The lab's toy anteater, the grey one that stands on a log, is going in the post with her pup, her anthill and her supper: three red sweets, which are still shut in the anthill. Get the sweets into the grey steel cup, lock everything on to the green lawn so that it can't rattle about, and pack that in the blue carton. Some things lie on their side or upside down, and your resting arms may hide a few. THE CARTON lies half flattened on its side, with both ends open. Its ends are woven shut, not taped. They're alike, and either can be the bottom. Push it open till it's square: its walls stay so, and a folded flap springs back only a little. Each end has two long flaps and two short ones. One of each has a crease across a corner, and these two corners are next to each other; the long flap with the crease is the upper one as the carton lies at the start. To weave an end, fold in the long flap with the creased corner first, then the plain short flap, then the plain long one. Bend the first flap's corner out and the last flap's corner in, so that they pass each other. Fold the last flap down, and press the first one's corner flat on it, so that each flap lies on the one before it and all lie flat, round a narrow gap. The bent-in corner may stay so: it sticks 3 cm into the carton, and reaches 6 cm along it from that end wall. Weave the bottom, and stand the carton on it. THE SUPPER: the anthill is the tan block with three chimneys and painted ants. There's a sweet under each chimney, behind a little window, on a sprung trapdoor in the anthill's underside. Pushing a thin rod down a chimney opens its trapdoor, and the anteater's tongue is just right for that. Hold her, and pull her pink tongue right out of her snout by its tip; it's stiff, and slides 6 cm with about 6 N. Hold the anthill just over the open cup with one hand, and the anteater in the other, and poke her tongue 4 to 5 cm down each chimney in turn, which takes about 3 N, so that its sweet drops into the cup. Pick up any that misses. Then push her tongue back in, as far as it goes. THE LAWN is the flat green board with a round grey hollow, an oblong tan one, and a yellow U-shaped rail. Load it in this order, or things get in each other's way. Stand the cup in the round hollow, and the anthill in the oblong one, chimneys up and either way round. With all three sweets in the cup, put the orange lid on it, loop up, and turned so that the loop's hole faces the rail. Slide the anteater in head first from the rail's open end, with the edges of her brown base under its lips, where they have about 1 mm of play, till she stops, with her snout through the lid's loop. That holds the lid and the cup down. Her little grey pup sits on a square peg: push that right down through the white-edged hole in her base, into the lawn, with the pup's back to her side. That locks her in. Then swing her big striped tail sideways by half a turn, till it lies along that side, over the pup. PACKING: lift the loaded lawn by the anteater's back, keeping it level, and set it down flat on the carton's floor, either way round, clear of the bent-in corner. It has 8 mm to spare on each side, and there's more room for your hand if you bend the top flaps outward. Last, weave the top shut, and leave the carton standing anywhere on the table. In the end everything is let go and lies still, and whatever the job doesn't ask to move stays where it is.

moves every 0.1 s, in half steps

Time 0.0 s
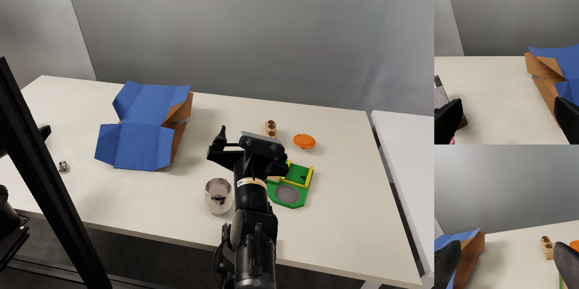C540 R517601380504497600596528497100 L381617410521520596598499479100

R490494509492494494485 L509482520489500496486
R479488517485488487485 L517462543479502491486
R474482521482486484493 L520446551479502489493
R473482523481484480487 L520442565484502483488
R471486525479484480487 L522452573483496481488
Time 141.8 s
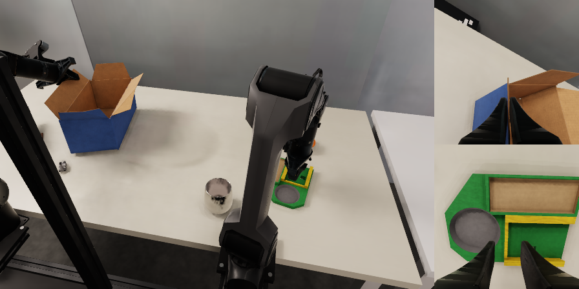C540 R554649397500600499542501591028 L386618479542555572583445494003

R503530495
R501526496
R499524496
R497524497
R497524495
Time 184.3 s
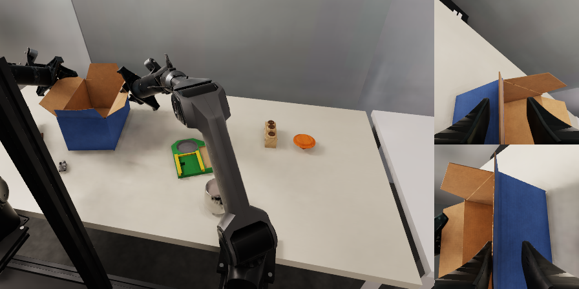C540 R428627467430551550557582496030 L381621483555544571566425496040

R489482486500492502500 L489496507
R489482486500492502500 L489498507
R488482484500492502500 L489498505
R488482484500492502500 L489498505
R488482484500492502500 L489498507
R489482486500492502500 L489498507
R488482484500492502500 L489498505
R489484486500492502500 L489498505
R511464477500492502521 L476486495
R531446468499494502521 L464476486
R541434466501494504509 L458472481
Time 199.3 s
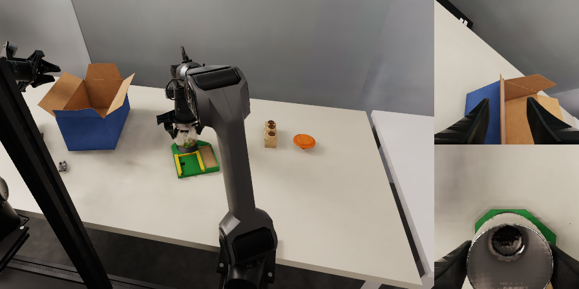C540 R477644436495598521597500523074 L371614478553544573566425497040

R498480509
R499484504
R499486504
R499486504
R499486504
R499484504
R499486504
R499486504
R499486504
R499486504
R500488502
R500488502
R500488502
R500488502
R500488502
R500488502
R500488502
R500490502
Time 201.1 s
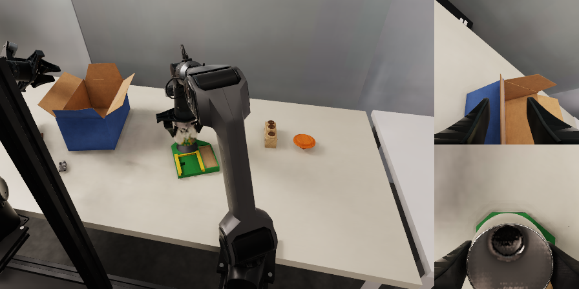C540 R477643437494597522597500523074 L371614478553544573566425497040

R500490500
R500492500
R500492500
R502492500
R501494498
R501494498
R501494498
R501494498
R501494498
R501496498
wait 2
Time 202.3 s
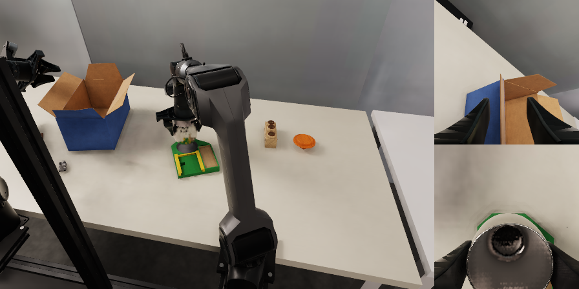C540 R477642437494597523597500524074 L371614478553544573566425497040

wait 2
R502514500
R502524501
R502530501
R501530506
R501530506
R501532506
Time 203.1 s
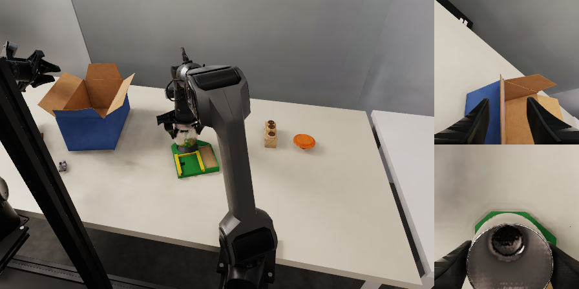C540 R477645437494597523597500524074 L371614478553544573566425497040

R501532506
R501532506
R501530506
R501524504
R501520504
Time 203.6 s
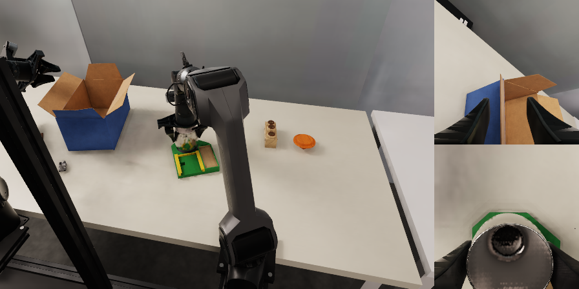C540 R477648437494597523597500524074 L371614478553544573566425497040

R501516504500502498520
R501514504500502498520
R501514504500502498511
R499514504
R499514504
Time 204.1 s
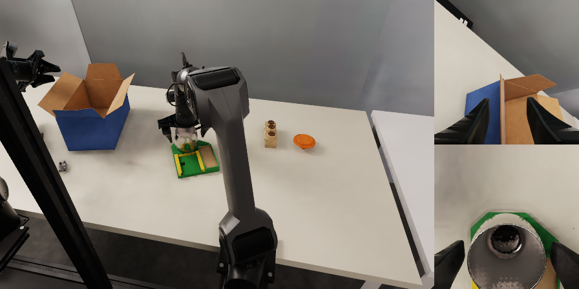C540 R478648437495597523597500524093 L371614478553544573566425497040

R499514502
R499514502
R499514504
R497514503
R499514502
R499516502
R499516502
R499514502
R497514503
R497514503
R499514502
R499514502
R499514504
R499514504
R499514502
R499514502
R500496498 L476502479490498509500
R501478494 L453504460479496517500
R500474492 L452502456479496517500
R500458490 L453506451474496521506
R501450487 L452514446471496525506
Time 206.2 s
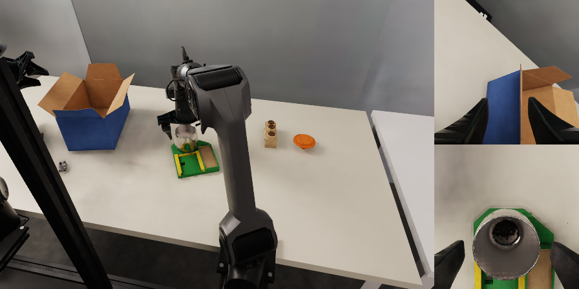C540 R478643436495597523597499524093 L363614470546558567574433507044

R500464492 L453518441466494529506
R499482494 L455522441464492531500
L460524444464490531506
L463526447466490531500
L472526451467490533505
